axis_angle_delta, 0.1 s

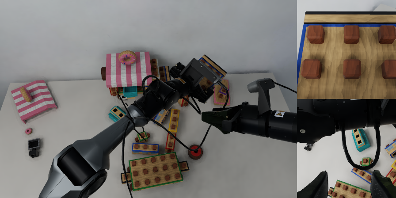R 265 -152 324, 49 69 -54, 45 -73 -52, 41. L 450 -170 221, 58 -62 -52, -77 -63 -10, 95. Camera 14 15 800, 54 -3 -84, -5 -100 0

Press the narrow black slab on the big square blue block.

right position: 0.0 0.0 0.0; gripper: 4.1
left position: -1.8 -2.4 -1.9; rotation: 0.20 0.42 -0.89 4.3; gripper: 5.4
